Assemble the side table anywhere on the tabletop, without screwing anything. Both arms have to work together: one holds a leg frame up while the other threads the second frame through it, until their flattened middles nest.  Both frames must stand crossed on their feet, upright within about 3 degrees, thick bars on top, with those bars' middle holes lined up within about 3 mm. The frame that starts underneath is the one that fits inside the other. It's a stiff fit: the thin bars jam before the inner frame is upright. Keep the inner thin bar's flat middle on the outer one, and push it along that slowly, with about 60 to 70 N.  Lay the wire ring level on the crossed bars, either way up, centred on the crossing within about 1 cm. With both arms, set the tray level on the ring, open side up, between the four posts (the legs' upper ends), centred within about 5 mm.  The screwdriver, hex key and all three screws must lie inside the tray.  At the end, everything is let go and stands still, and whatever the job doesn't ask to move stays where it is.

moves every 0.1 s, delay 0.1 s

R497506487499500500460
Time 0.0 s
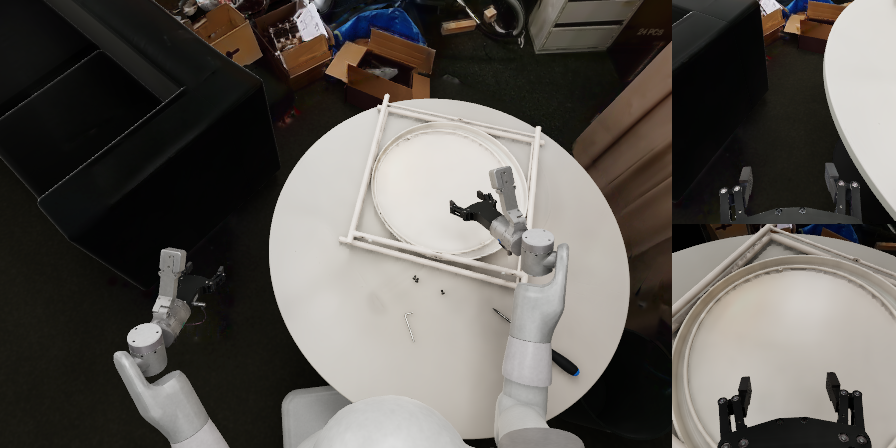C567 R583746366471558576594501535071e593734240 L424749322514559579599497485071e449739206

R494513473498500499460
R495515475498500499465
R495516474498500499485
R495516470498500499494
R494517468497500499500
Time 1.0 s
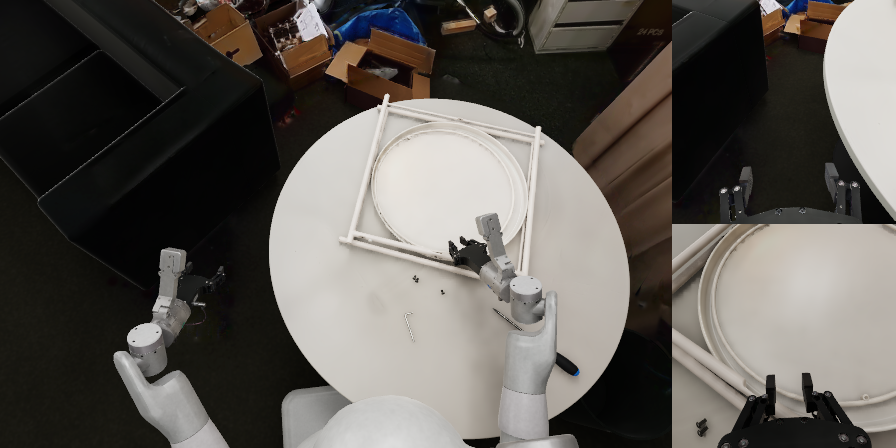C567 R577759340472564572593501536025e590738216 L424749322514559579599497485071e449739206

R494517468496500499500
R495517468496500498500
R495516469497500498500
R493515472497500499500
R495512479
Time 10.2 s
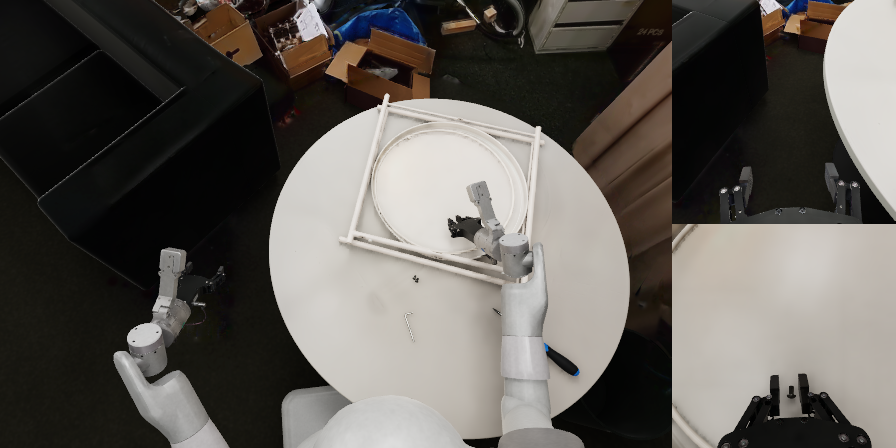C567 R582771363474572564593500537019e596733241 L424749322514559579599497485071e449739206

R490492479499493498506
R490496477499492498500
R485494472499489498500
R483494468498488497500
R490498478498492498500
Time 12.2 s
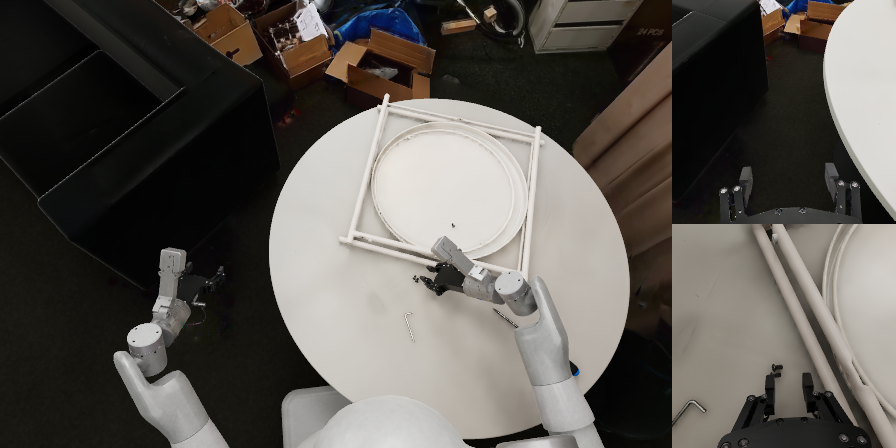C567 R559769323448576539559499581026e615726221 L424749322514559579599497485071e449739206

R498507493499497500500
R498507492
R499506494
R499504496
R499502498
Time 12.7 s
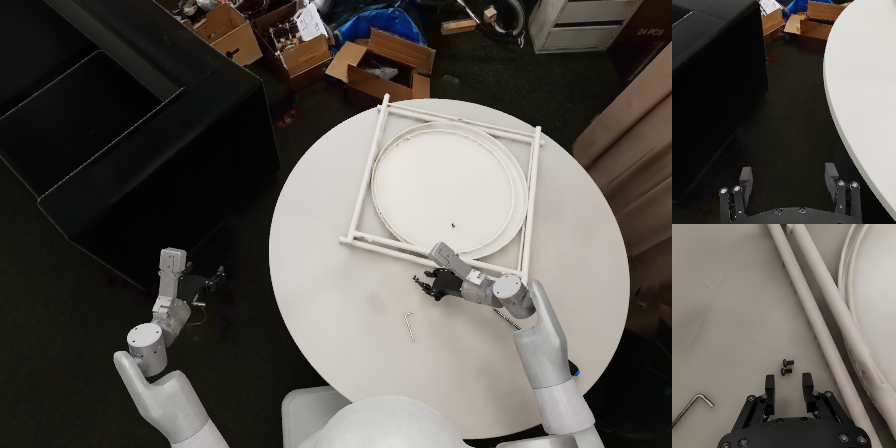C567 R558771321447576537556500583026e615726220 L424749322514559579599497485071e449739206

R499502499
R499502499
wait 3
R497506502500497500500
R494510504500495500500
R494509506500495500500
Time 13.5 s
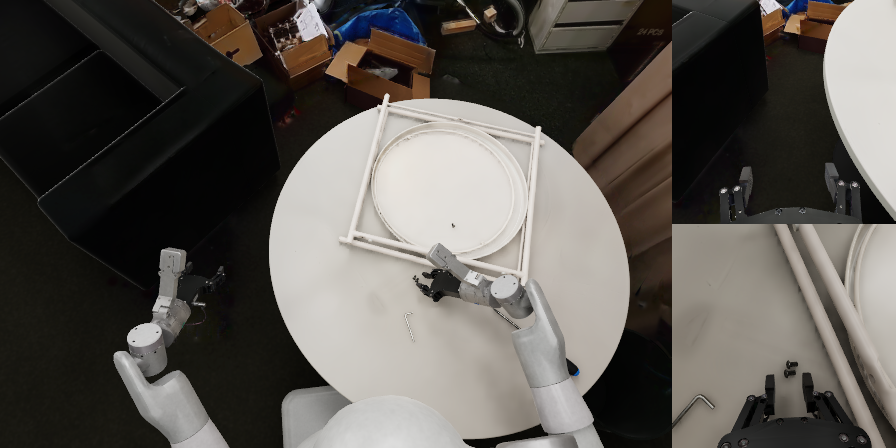C567 R557774321446576535554500584026e615726220 L424749322514559579599497485071e449739206

R495507506500496500500
R497505505500497499500
R498504504
R499505503
R499506502500499500500
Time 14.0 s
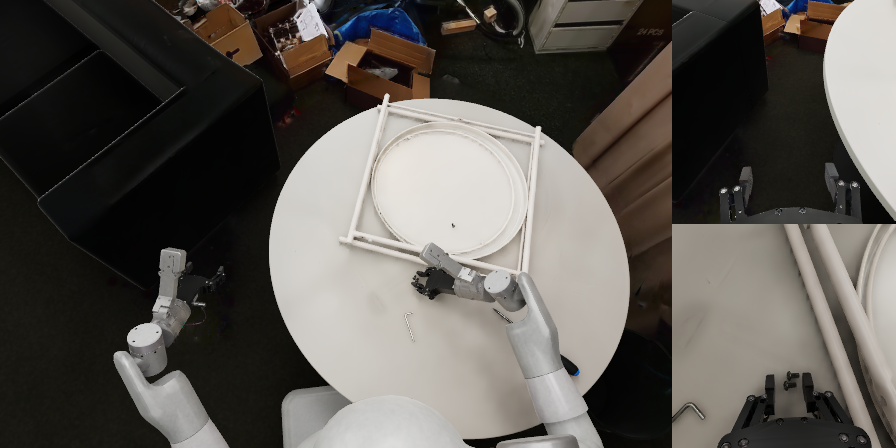C567 R555777323444577532549500587026e614727224 L424749322514559579599497485071e449739206

R499505502
R499503502500499500474
R500502501500499500474
R500501500500500500485
R500501500500500500490
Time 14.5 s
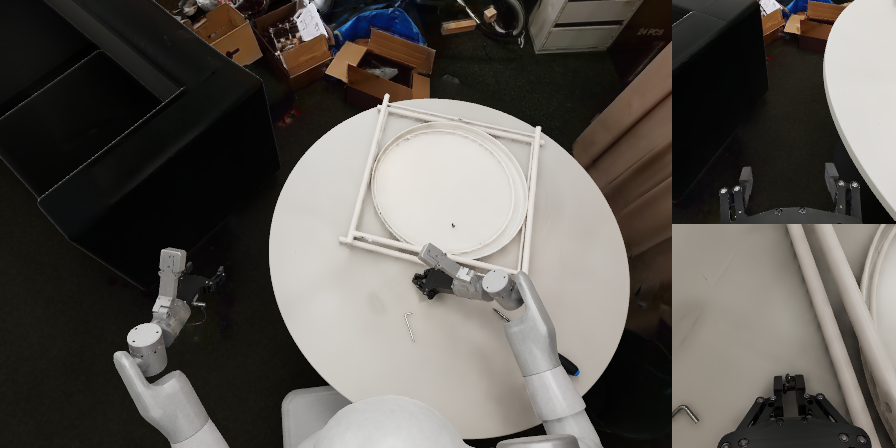C567 R554779323444577531548499588011e614727225 L424749322514559579599497485071e449739206

R500501500499500500490
R500500500499500500490
hold
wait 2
R502486504
R504471509
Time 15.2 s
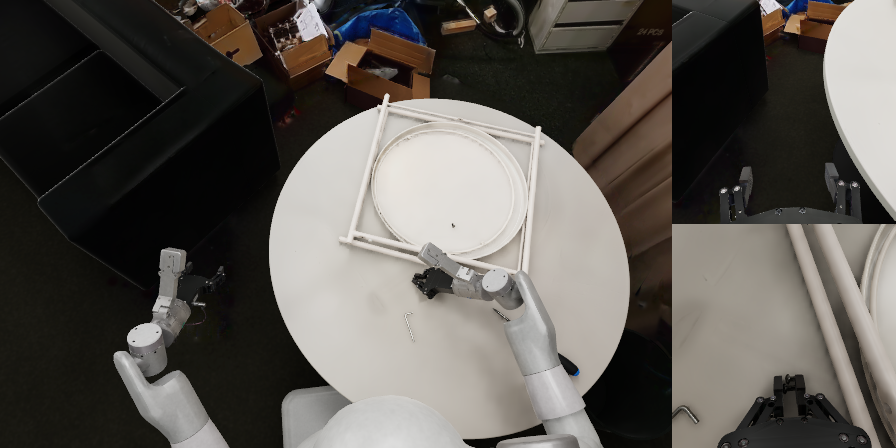C567 R554779323444577530548501588011e614726227 L424749322514559579599497485071e449739206

R510460526502501500490
R516458538503502499490
R518470542503502499490
R517482539e507485531
R513490530e508485525
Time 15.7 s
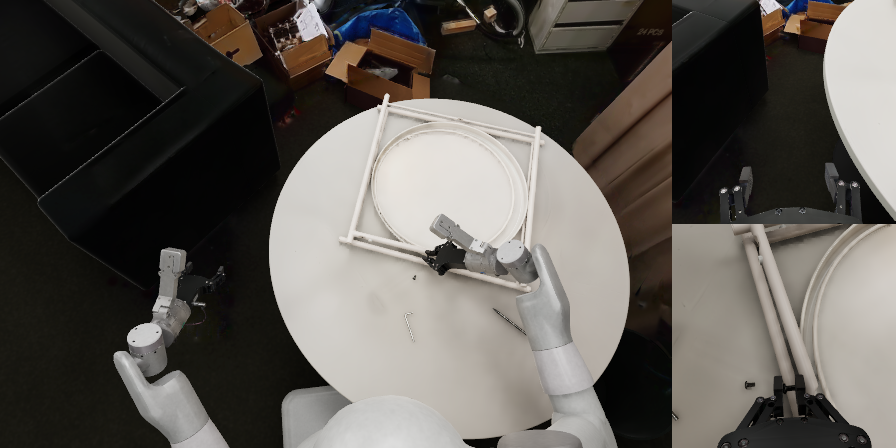C567 R560765336445577532550500587011e616723237 L424749322514559579599497485071e449739206

R516497530502502499490
R516505532
R516509533500502501490
R509503521
R507505519e499492516
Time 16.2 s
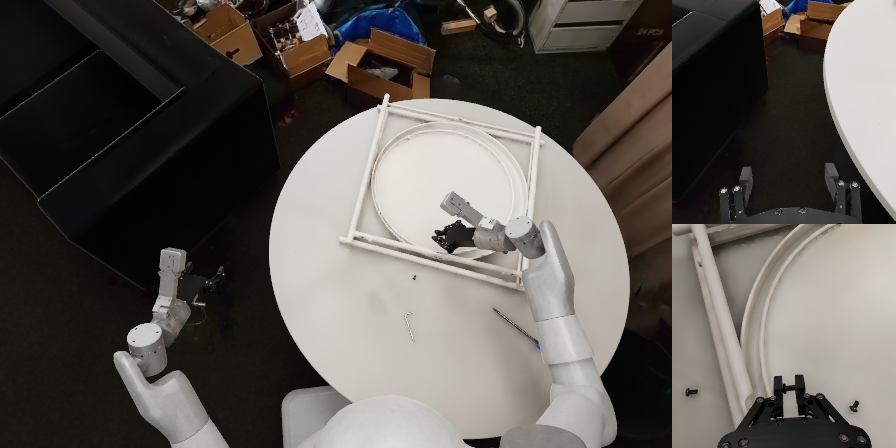C567 R568767350446577533552500585011e615718249 L424749322514559579599497485071e449739206

R508511521e498491517
R513510522501502499490
R508506519
R505506514
R502502508
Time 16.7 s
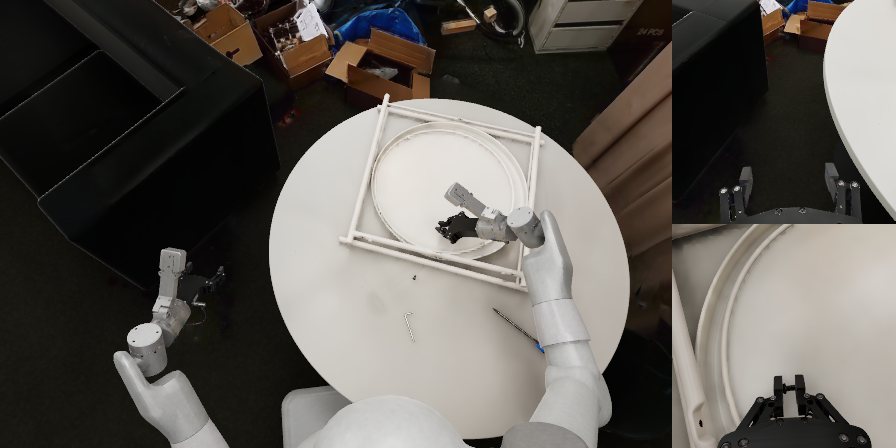C567 R572773359446577534553499585011e613716256 L424749322514559579599497485071e449739206

R500502505
R500505505
R501505505e500495506
R500504505500500501490e501495506
R503504505
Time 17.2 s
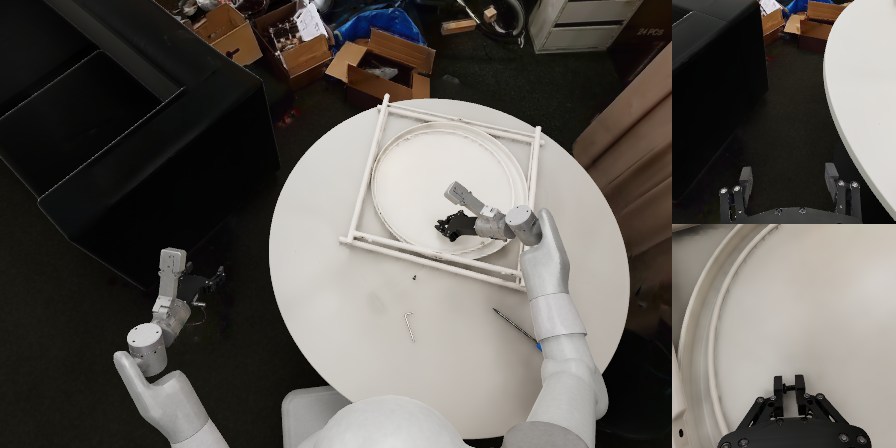C567 R572776361446577534553500585011e612715258 L424749322514559579599497485071e449739206

R503503506
R500503505
R499501503501500500514
R499499502501500500512
R499498501500500500509
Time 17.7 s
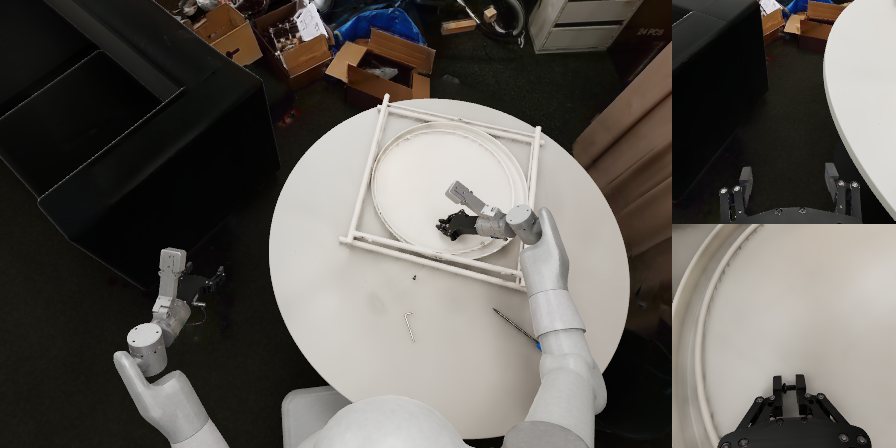C567 R574778362446577534553500585017e611714260 L424749322514559579599497485071e449739206

R499498501
R499498501
R499499501
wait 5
R500485500
R500471500
R497470491
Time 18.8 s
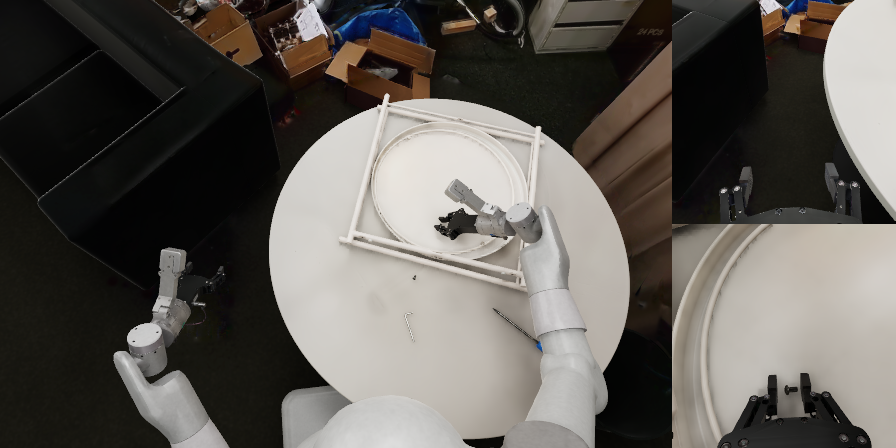C567 R573775362446577533553501585022e612714259 L424749322514559579599497485071e449739206

R492477480500499499500
R490488469
R489490467499499498500
R490493467498499497500e518496478
R488495467499498498500e516495479
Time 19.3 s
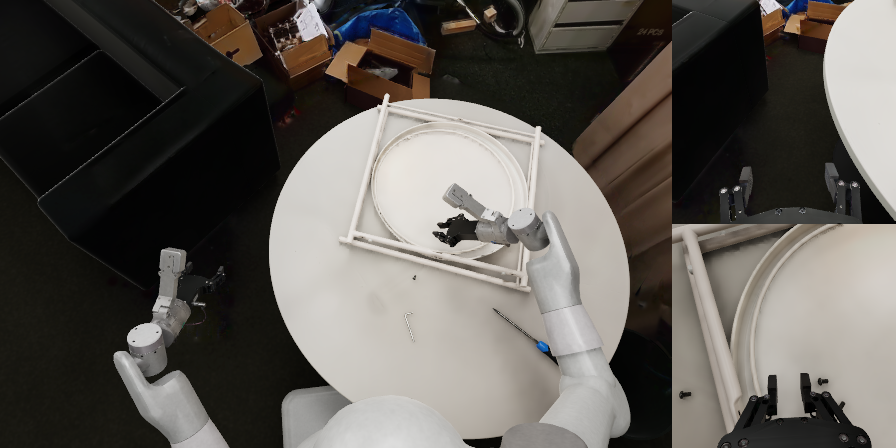C567 R568764351446578533552500585022e619714251 L424749322514559579599497485071e449739206

R489499465499498498500
R488501466498499498500
R488506467498499498500
R488510469499498499500
R490512472
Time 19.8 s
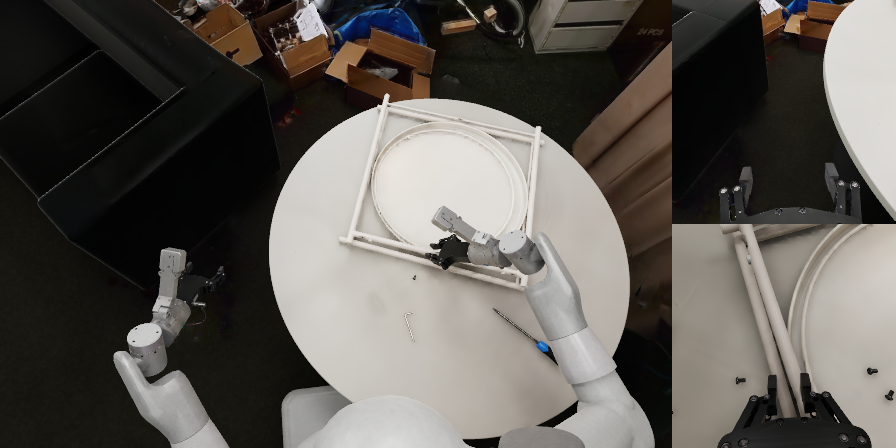C567 R561763336448580530550500587022e624713241 L424749322514559579599497485071e449739206

R493509480
R495509485499499499500
R496510488
R497511490
R497509491
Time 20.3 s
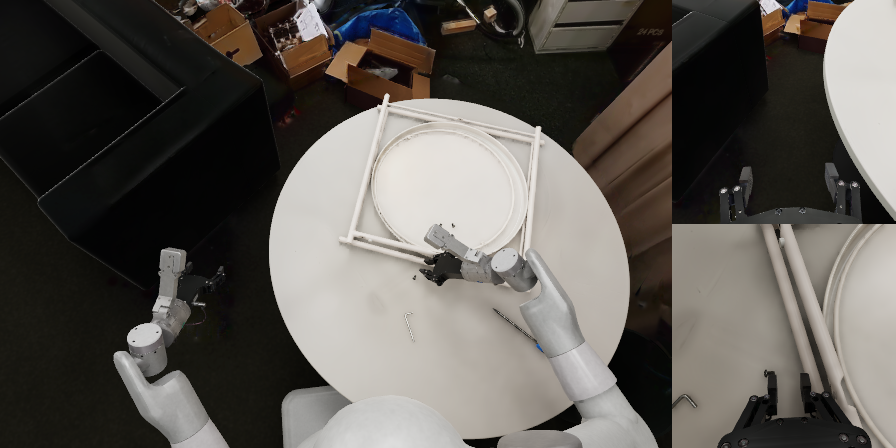C567 R558768328448581529549500587022e625714235 L424749322514559579599497485071e449739206

R497507492
R497506494
R497506494
R497506494
R497505495
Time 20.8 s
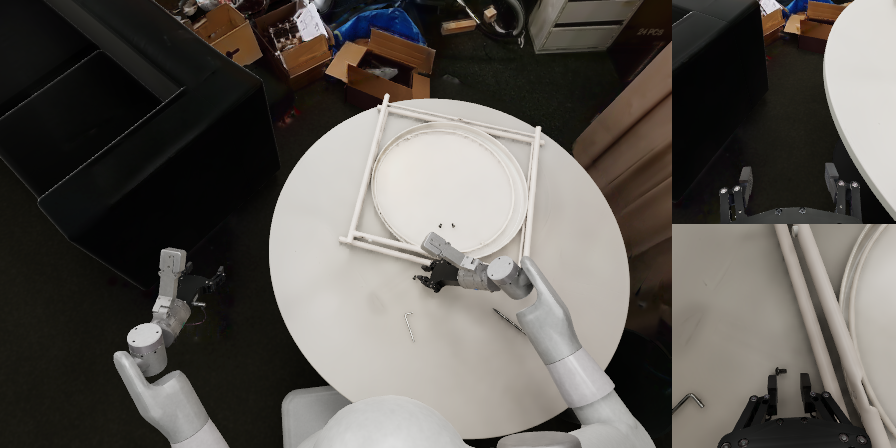C567 R557771324448581529549500587022e625715233 L424749322514559579599497485071e449739206

R498503497
R499501498
hold
hold
hold
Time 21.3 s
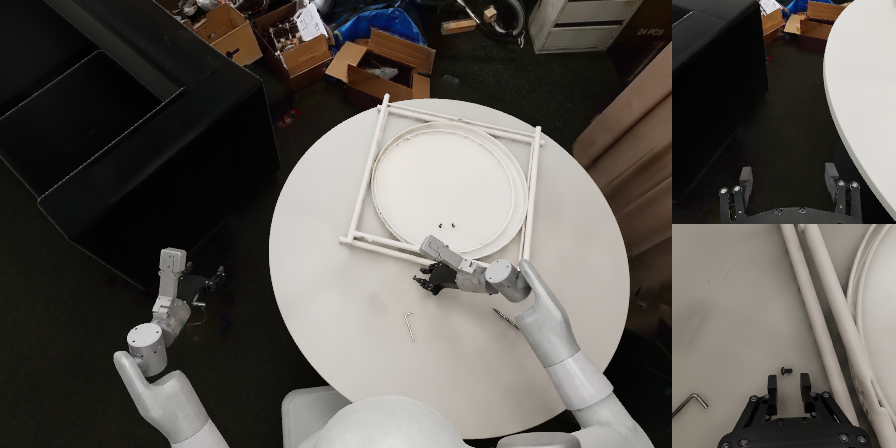C567 R556772323448581528549500587022e625716232 L424749322514559579599497485071e449739206

hold
R497506502
R494510503
R492511503
R493508503
R495506503
R497506502
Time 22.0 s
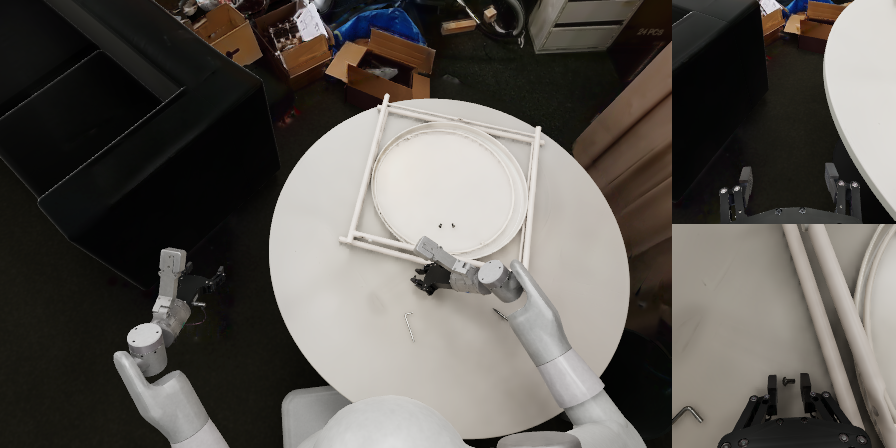C567 R554776324448581529549500587022e623718233 L424749322514559579599497485071e449739206

R498507502
R499507501
R499506501
R499504501500500500479
R499503500500500500479
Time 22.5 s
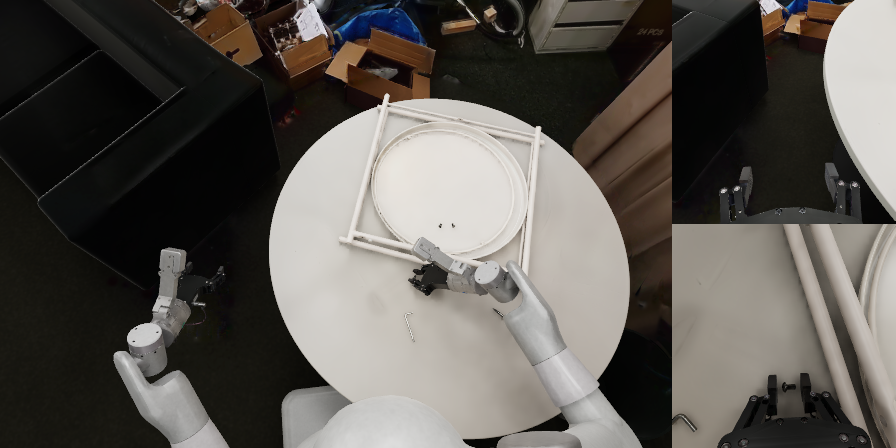C567 R553779325448581529549500587017e621719234 L424749322514559579599497485071e449739206

R500501501500500500489
R500501500500500500490
R500501500500499500490
R500501500500499500490
hold
hold
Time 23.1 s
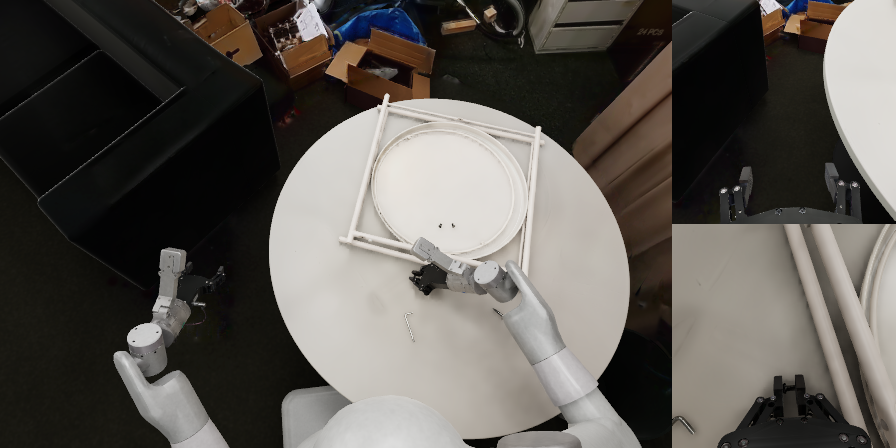C567 R553779325448580529548500588011e621719234 L424749322514559579599497485071e449739206

hold
R503486503
R505472507500501499490
R511461521
R515459530502501499490
R519470536502503499490
R518481535
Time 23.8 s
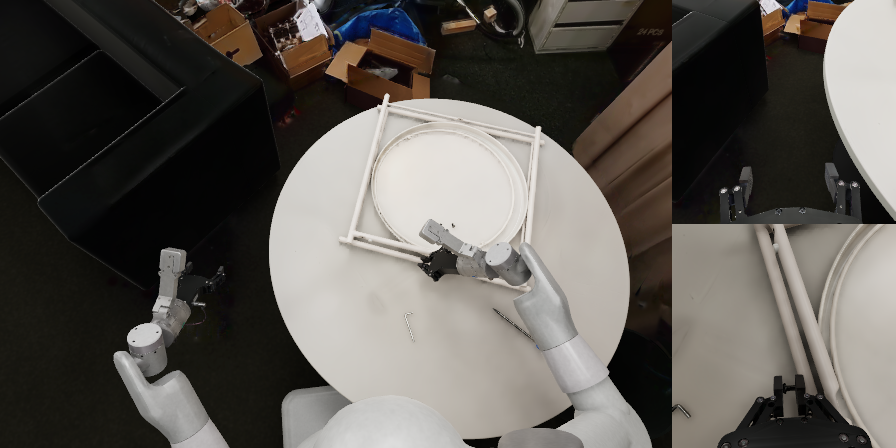C567 R558767333450582529550500587011e623715240 L424749322514559579599497485071e449739206

R514490527
R513495529
R515502531501501500490
R515503533
R513506532500501501490
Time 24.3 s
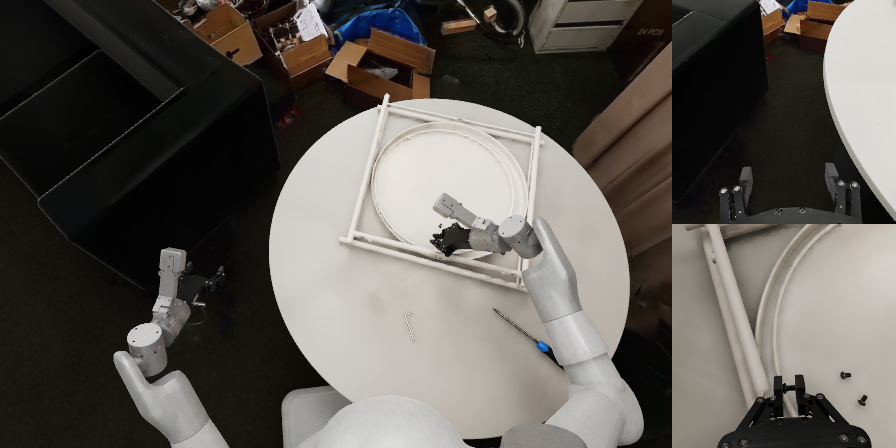C567 R566765347451582530551499586011e621712250 L424749322514559579599497485071e449739206

R513508532
R512509531501501501490
R511509528
R508508524500501502490
R506506520
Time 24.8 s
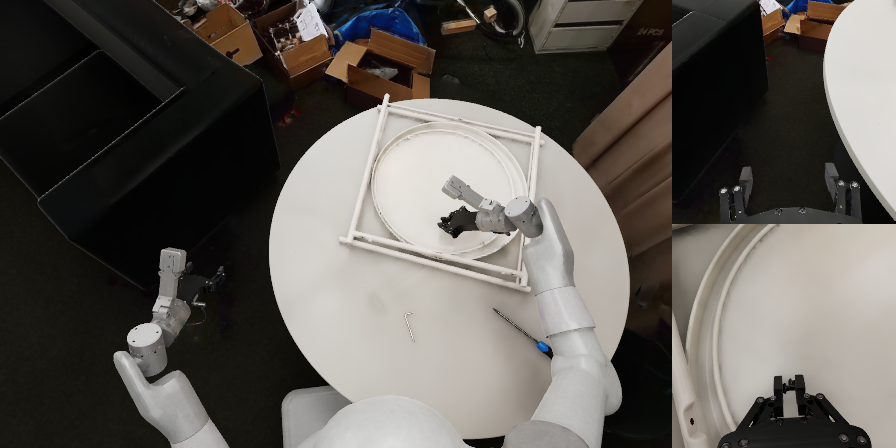C567 R574772362451581531552499585011e614711261 L424749322514559579599497485071e449739206

R504504517
R503504513
R500501508
R499502505
R499504504e499495505
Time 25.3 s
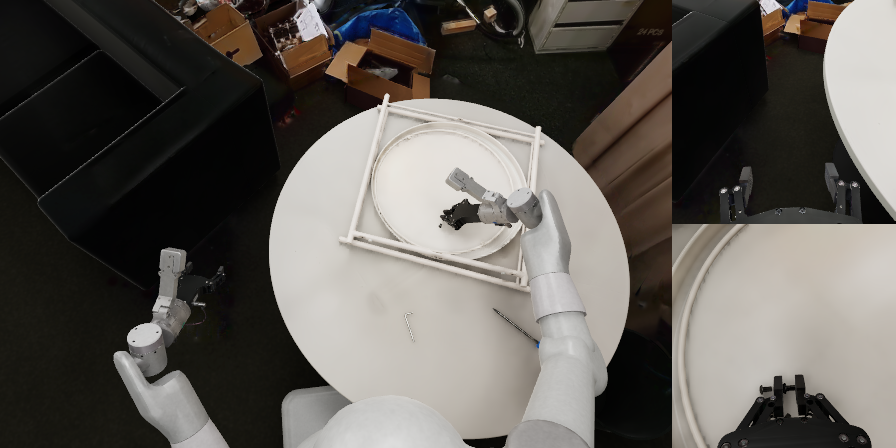C567 R576775368450581531553500585011e609709267 L424749322514559579599497485071e449739206

R499505504e499495506
R502504505
R501504505
R499504505
R499502504
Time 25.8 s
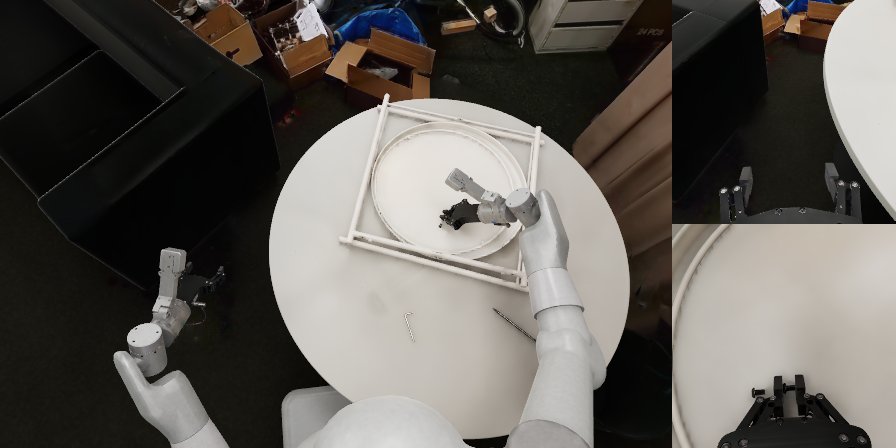C567 R577778369450581531553500585011e608707270 L424749322514559579599497485071e449739206

R498499502500501500514
R498498501500500500512
R498499501501500500509
hold
hold
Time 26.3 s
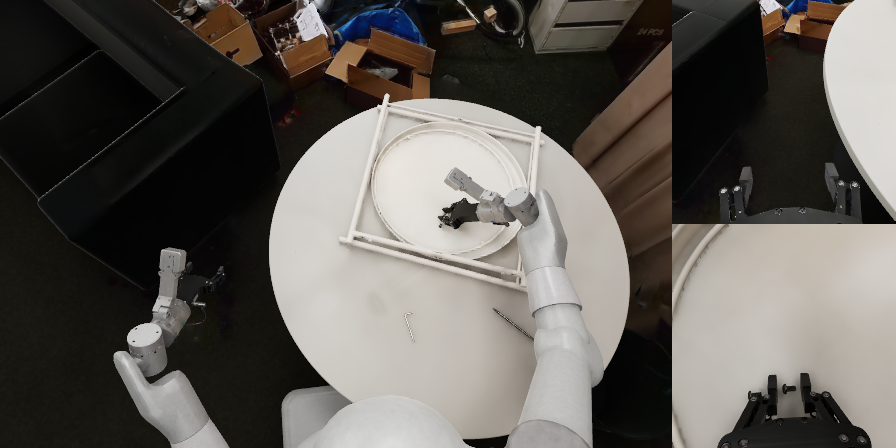C567 R577778370451581531553500585022e607707270 L424749322514559579599497485071e449739206

hold
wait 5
R500485500
R500471499
R495471489501504501500
R490480478502508502500
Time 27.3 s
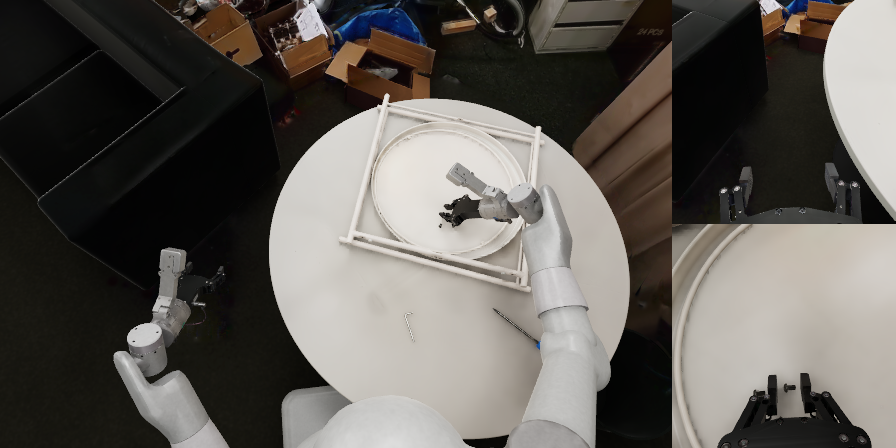C567 R576770370451581533555500583022e610707267 L424749322514559579599497485071e449739206

R488491467502509502500
R487495464502510502500
R486497463502510501500
R485500462501509501500
R484502462501509502500
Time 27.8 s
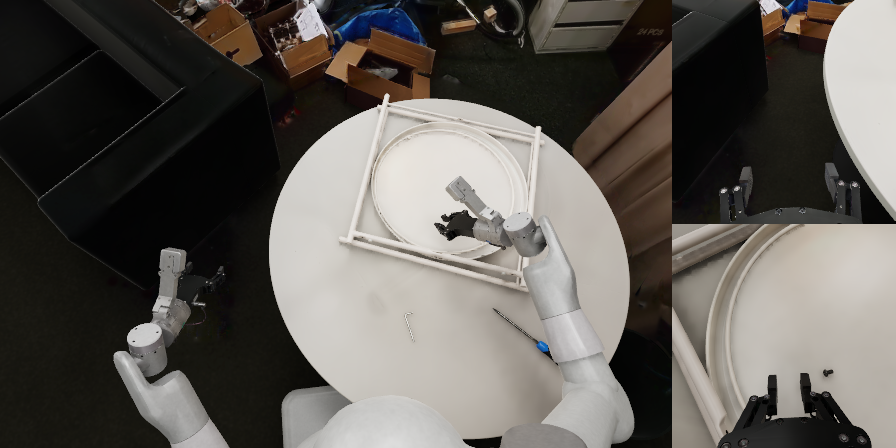C567 R570763356456577546570498571022e619715248 L424749322514559579599497485071e449739206

R483503463501509502500
R482505462500508502500
R482505462500507503500
R483505463501507503500
R483507463500507502500
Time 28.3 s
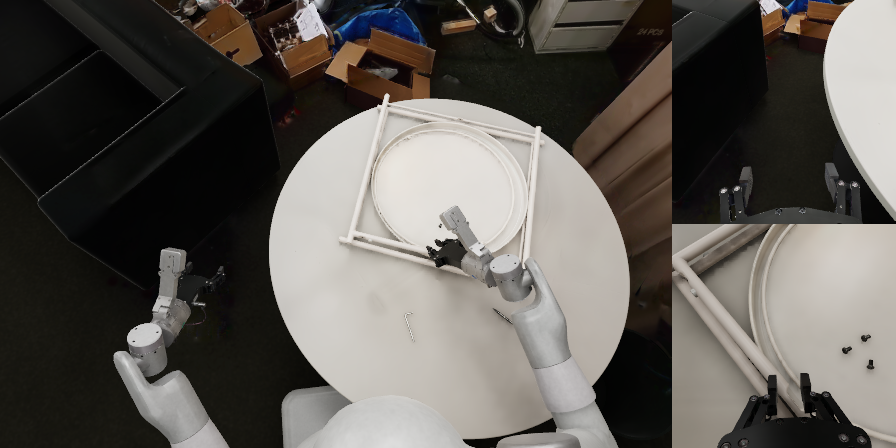C567 R563762339462574556581497559022e616724228 L424749322514559579599497485071e449739206

R483509463500507502500
R484508464500506502500e485507461
R484510463499506502500e487503462
R485510464500506501500
R483510464500505502500
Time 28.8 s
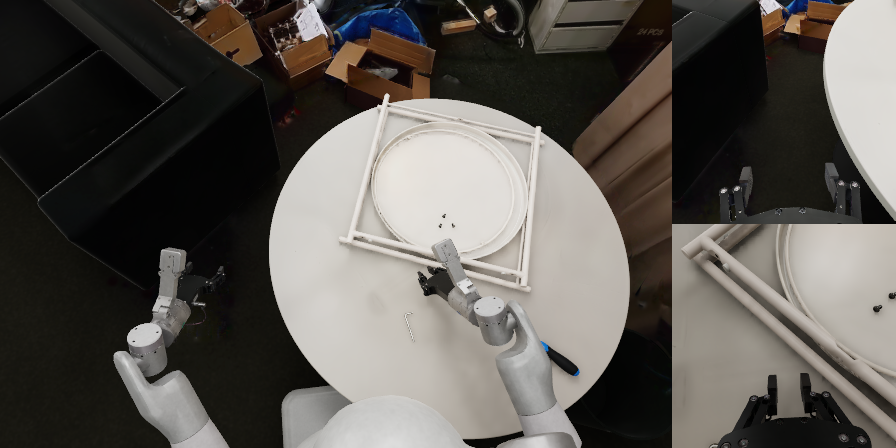C567 R557765322468572561588498548022e609729209 L424749322514559579599497485071e449739206

R484511463499505502500
R486512465499505501500
R486511468499504501500
R489508477499503502500
R492506481
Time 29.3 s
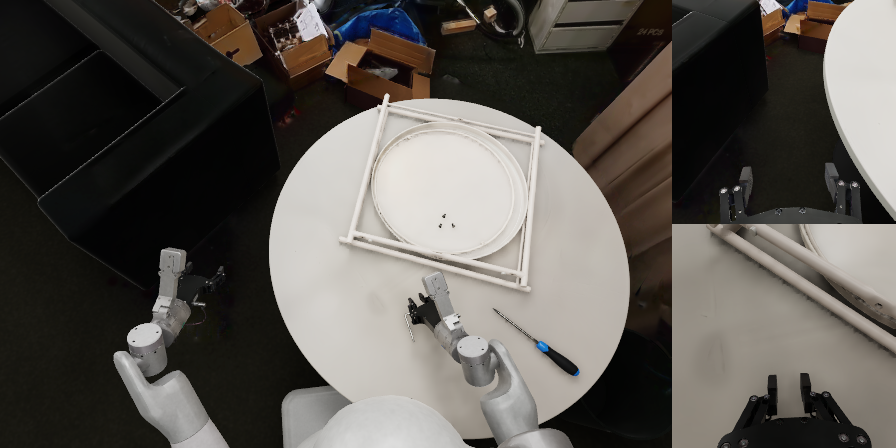C567 R551770307473572564592499540022e601727191 L424749322514559579599497485071e449739206

R494505484499502500500
R494506485
R493504488500501501500
R495503491
R496503492500501501500
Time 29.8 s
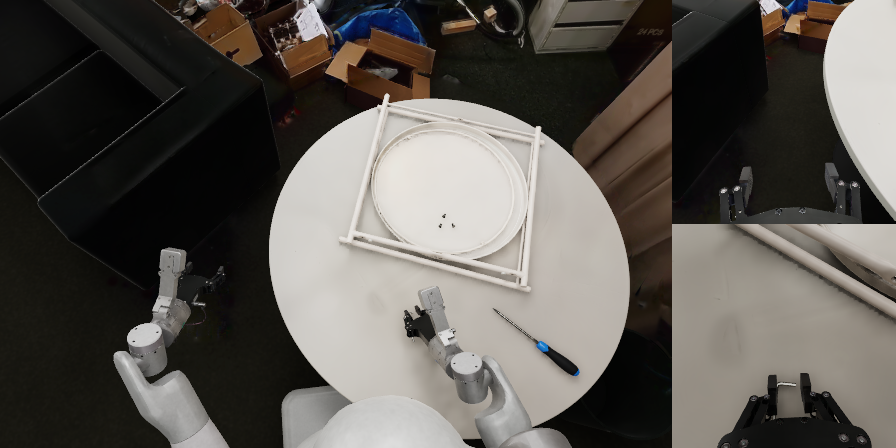C567 R549772300474572564593500538022e599724184 L424749322514559579599497485071e449739206

R496502493
R496503492500501500500
R496503492
R497502494499501500500
R498500498
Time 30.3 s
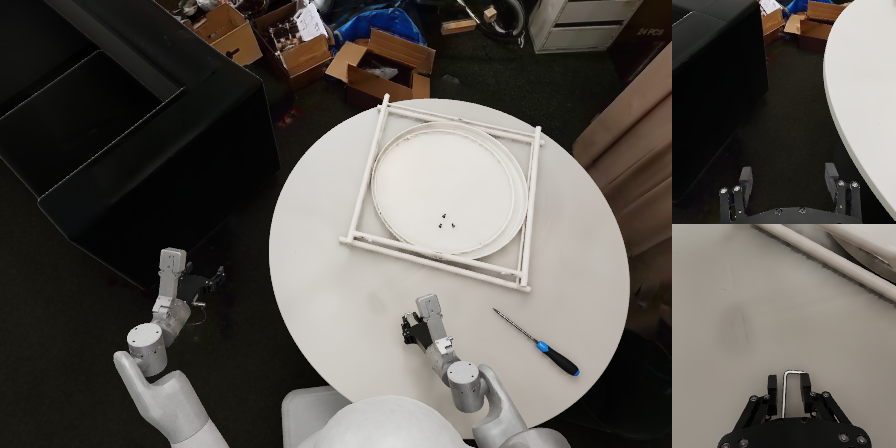C567 R547773296475572565593500536022e598723181 L424749322514559579599497485071e449739206

R498499500e503500501
R498499501e504499502
R498499501
R499499501
hold
